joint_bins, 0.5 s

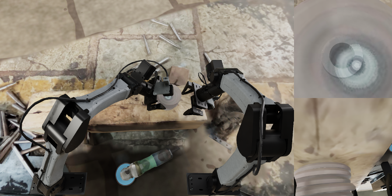R joints 2 112 75 -57 -33 91, 329 -210 196, -8 54 -83, -100 0 10, 98. L joints -40 131 99 -26 32 42, 356 -111 196, -2 -69 -73, -100 2 0, 98. Camera 66 -28 934, 36 -1 -93, 1 -100 2

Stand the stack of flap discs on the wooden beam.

129 131 124 118 123 131 255 128 128 129 127 129 126 224
